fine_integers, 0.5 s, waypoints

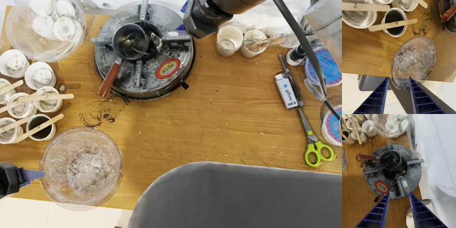R 447 41 176, 3 51 -86, 98 -17 -7, 41. L 136 295 98, 29 -41 -86, 39 -78 50, 43. Camera 137 31 868, 19 2 -98, 9 -100 0
44659,4106,17649,-20845,-17269,-4995,4055,13620,29492,9802,25621,6328,2561,4259

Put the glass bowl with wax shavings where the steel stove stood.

44661,4103,17652,-20830,-17283,-5002,4164,12502,30070,9047,25721,6047,2647,4304
